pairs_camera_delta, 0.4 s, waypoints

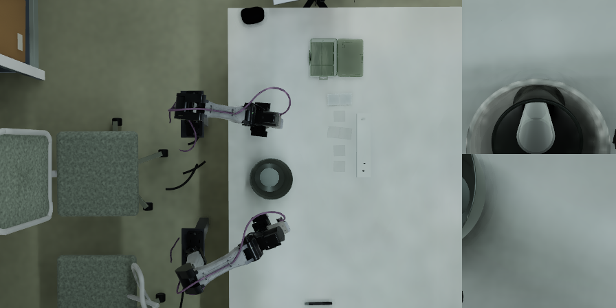R 160 292 1791, 36 -19 91, 43 90 2, 89. L 145 -143 1904, 34 1 94, -11 99 3, 89. Camera 1987, -1 2 -100

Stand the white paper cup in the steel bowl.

R: position x=+0 y=+0 z=+0 rotation rx=+0.0 ry=+0.0 rz=+0.1 grip=+1 | L: position x=-1 y=+0 z=+0 rotation rx=-0.4 ry=+0.6 rz=-0.3 grip=-17
